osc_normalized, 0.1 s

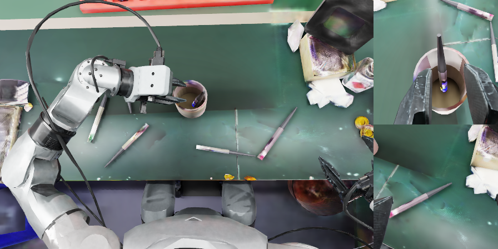R 164 -276 192, 74 32 -59, 40 -92 0, 82. L 284 24 166, -3 -82 -56, -99 9 -7, 23. Camera 156 -9 701, 12 4 -99, -1 -100 -4

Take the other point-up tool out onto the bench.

[0.000, 0.000, 0.000, 0.000, 0.000, 0.000, -1.00, 0.001, -0.015, -0.007, -0.010, 0.027, 0.012, 0.46]
